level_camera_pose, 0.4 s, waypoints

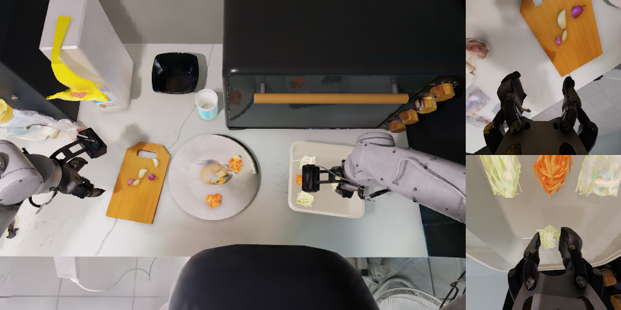R 300 840 172, 2 100 0, 8 0 100, 38. L -370 767 164, 15 98 15, 70 0 -71, 77. Camera 877, 0 96 29, 100 0 0
R575710293502600500508500600038 L408692291515598515570500429077

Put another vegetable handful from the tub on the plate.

R554692293505599512529487595034
